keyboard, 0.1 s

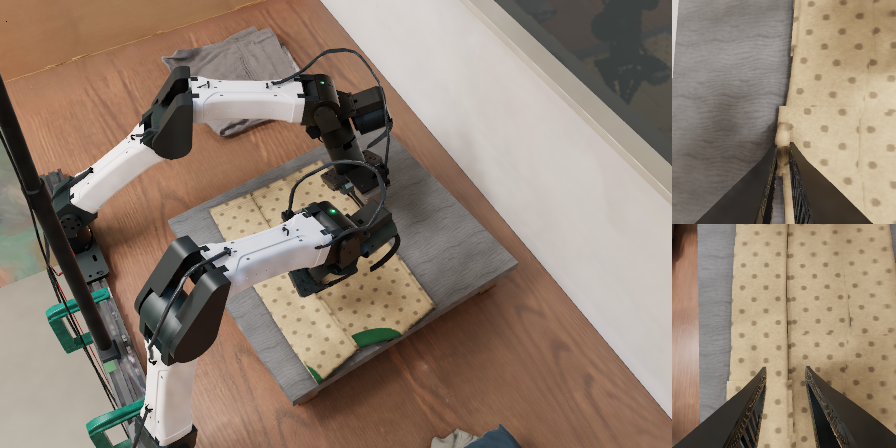R -42 1081 733, -25 87 42, 87 1 49, 39. L 60 1116 904, 35 86 -36, -84 12 -53, 12. Camera 1221, 0 79 61, 100 0 0

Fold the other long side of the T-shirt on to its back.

R> f6 w3 L> x12
